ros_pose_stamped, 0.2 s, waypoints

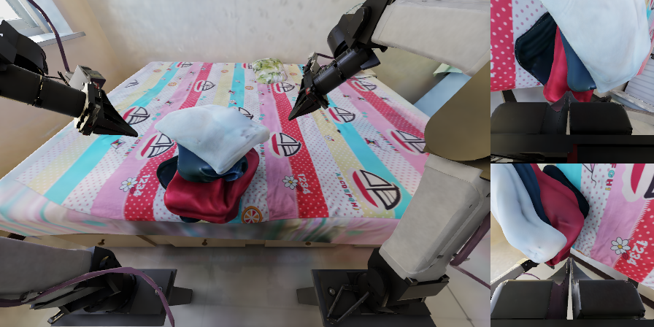R 392 -137 227, 21 61 -77, 3 -79 -61, 0. L 303 287 234, 46 -49 -74, 19 -76 63, 0. Camera -10 0 468, 66 0 -75, 0 -100 0
right_pose: {position: {x: 0.3924, y: -0.1366, z: 0.2266}, orientation: {x: -0.940, y: 0.019, z: -0.105, w: 0.325}}
right_gripper: {position: 0.0000}
left_pose: {position: {x: 0.3032, y: 0.2874, z: 0.2337}, orientation: {x: 0.916, y: 0.170, z: 0.195, w: 0.306}}
left_gripper: {position: 0.0000}

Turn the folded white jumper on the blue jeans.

right_pose: {position: {x: 0.4114, y: -0.0962, z: 0.2233}, orientation: {x: -0.914, y: 0.018, z: -0.080, w: 0.398}}
left_pose: {position: {x: 0.3107, y: 0.2772, z: 0.2267}, orientation: {x: 0.885, y: 0.195, z: 0.189, w: 0.378}}
